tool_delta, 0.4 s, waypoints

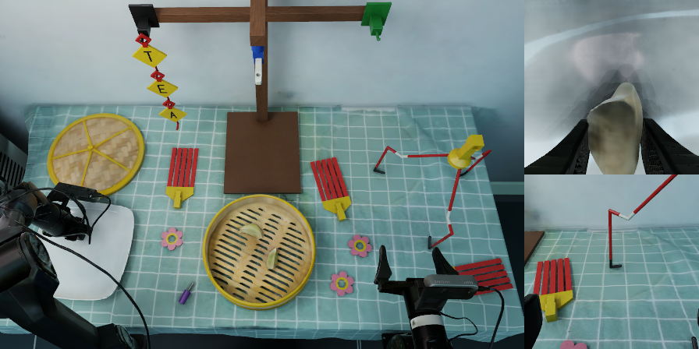R 286 789 182, 2 24 97, 100 1 -2, 99. L -471 923 266, 0 100 -1, 98 0 -22, 32. Camera 949, -1 91 41, 100 1 0

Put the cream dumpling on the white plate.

L500501501501501499529
